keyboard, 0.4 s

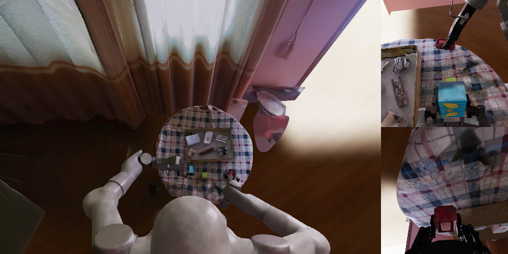R 246 1287 291, 15 87 46, -95 1 31, 31. L 18 1247 315, 92 39 -8, -10 1 -100, 42. Camera 1353, 2 91 42, 100 -2 0

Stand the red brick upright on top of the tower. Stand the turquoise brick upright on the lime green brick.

R> x13 L> d56 r6 s7 x12
